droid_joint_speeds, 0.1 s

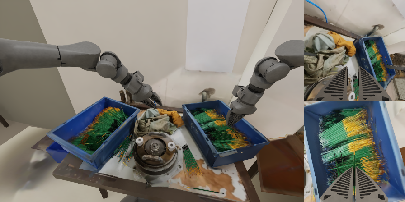R joints 43 -66 -122 -79 135 -67 -32, 396 -411 173, 17 3 -98, -5 -100 -4, 3. L joints -31 51 107 -100 -152 33 26, 444 -12 258, 31 -59 -75, -19 -81 56, 31. Base. Camera -116 26 636, 85 -1 -53, 0 -100 2

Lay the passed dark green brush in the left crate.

[0.13, -0.26, 0.05, -0.41, 0.14, 0.10, 0.00, 1.00, 0.00, 0.00, 0.00, 0.00, 0.00, 0.00, 0.00, 0.73, 0.000, 0.000, 0.00]
